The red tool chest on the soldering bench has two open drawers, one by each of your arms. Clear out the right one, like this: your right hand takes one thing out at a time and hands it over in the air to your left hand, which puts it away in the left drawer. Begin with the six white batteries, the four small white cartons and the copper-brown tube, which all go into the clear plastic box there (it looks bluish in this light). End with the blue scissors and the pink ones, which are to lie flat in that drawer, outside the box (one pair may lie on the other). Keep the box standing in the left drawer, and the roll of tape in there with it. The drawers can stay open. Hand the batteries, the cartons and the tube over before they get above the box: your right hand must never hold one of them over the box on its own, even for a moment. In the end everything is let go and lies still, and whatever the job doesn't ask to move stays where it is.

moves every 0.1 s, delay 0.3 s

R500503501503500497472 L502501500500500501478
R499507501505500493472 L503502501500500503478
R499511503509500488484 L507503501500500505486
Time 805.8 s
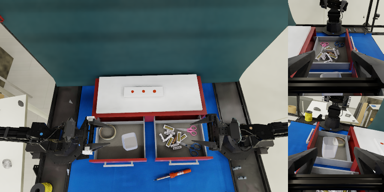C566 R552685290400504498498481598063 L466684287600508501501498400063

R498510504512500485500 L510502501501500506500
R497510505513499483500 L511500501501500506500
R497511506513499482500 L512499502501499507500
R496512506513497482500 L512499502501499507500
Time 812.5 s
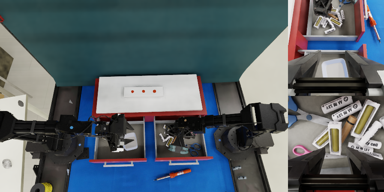C566 R550744298510599495403511520036 L489695290574567503503500400041

R501507498
R501506498
R501505498
R501505498
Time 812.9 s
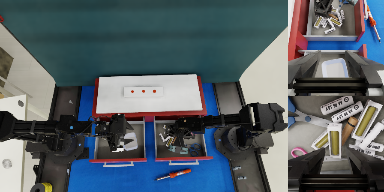C566 R550746298510599495403511521036 L489695290574567503503500400041

R501505498
R501504498
R501502499
hold
hold
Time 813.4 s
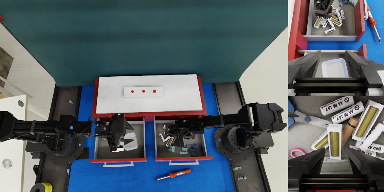C566 R550747298511599495403512521036 L489695290574567503503500400041

hold
R500501499500500500472 L501501500
R500501499500500500472 L503500500
R500500500500500500484 L505500500
R500500500500500500489 L508500500500500499500
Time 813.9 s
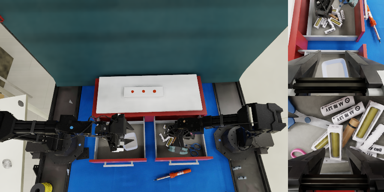C566 R550747298512599495403512520030 L489695290574567503503500400041

R500490500500500500489 L510499499500500498500
R500480500500500500489 L510500500
R494468499501505505490 L510500499500500498500
R485459499503511511490 L510500500500500497500
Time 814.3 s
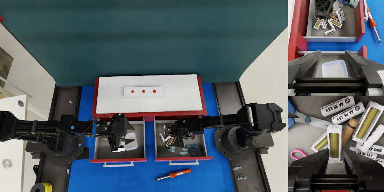C566 R550747298512599495403513520019 L490695290574567503503500400041

R480461498504515515490 L510499499
R478466497503517517490 L510499499500500497500
R478470497502517518490 L510499499
R479473498501517518490 L510499499500501497500
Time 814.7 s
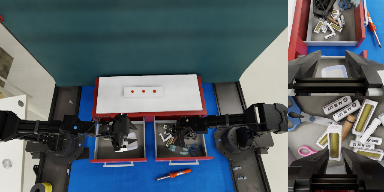C566 R550739297508600495405509529019 L493695290576565503504500400041

R480475497500518517490 L510500498
R481477497499518517490 L510500499500500498500
R481477497498517517490 L510500499500500498500
R482477497497517517490 L510499499500501497500
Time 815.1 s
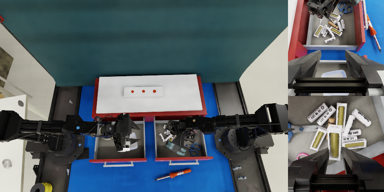C566 R543731296489599498413491549019 L496695290578563503504500400041

R482477497496517517490 L510498498
R482477497495517518490 L510499498501501498500
R481476497494517518490 L510499499501500498500
R481476497493517518490 L510499499500500497500
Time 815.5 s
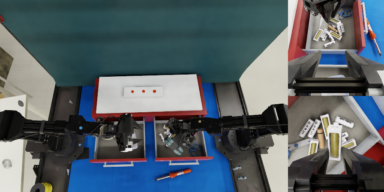C566 R538725294471596499429480568019 L499695290579561502503500400041

R482476496492516517490 L510499498
R482476496492515518490 L510499498500501497500
R481476497491515518490 L510498498
R481475497490515518490 L510499498500501497500
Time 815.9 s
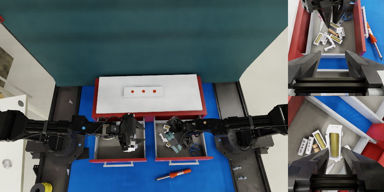C566 R533719293454589499450475583019 L502694290581559503504500400041

R482475497489514518490 L510498498
R483475497489513518490 L509499498501500497500
R487481498493508513490 L507498499
R489482498493507511490 L506499498
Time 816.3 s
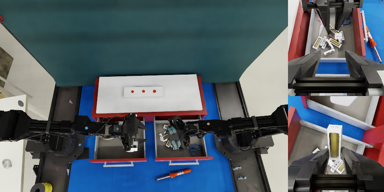C566 R527714291439579499471479593019 L505694290582557502503500400041

R489482499493507511490 L506499498
R488481498492508512490 L506498498500501498500
R491485499495505509490 L504498498
R493487499496504508490 L504498498
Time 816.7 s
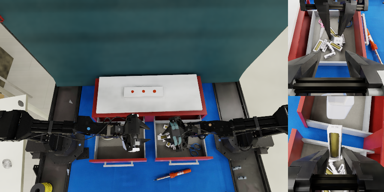C566 R523710290429571499485486598019 L507694290583555503504501400041

R493486500496503508490 L504500499
R492485499495504508490 L504499499
R492484500495504509490 L505499499500500498500
R492484499495504509490 L505499499
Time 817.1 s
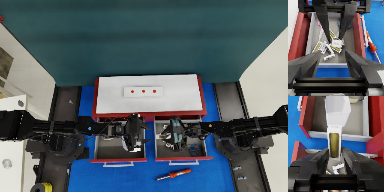C566 R521707289424565499492493599019 L509694290584554503503500400041

R494487500497503507490 L503499498
R496488500499502505490 L502499498
R497489501500500504490 L501499498
R498490500501500503490 L501499499
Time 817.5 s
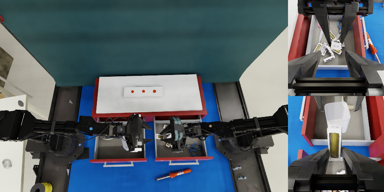C566 R519705289420560498498500600019 L510694290585553503503500400041

R498491501 L501499498
R498491501501500503490 L501499498
R498493501
R498494501
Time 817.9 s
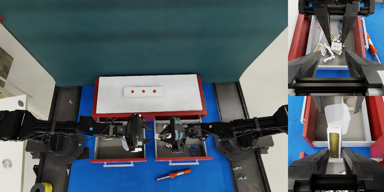C566 R519705289419559499499501600019 L510694290585553503503500400041

R498495501
R499497501
R499498501
R499497501
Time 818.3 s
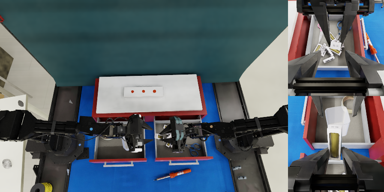C566 R519703289418558499498500600019 L510694289585553503503500400041

R499498501
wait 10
L503502499500501500491
L505503498500501500491
L506502498500501500494
L506502498
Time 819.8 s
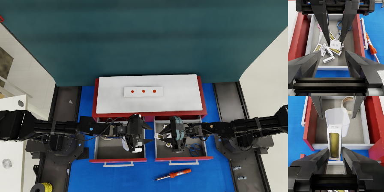C566 R518703289418557499498500600019 L510694289585553503503500400039

L506503498
L506503498
L507503498
L507503499
